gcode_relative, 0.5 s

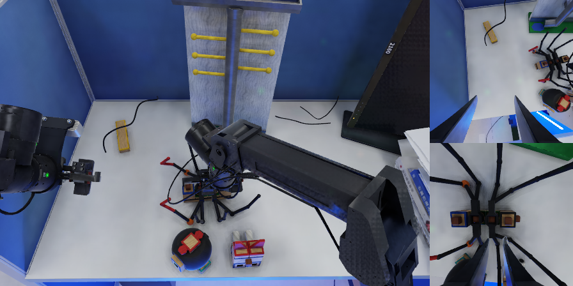R 379 -27 85, 27 4 -96, 8 -100 -1, 22. L 327 260 228, 55 -9 -83, -16 -99 1, 57. Camera -2 2 703, 65 -3 -76, -3 -100 1

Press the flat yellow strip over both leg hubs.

T1 G91 G1 X-1.2 Y-37.7 Z33.2 A1.6 B-1.0 C0.8 S49.5
T2 G91 G1 X50.6 Y-1.7 Z-9.1 A0.0 B0.2 C3.6 S57.7
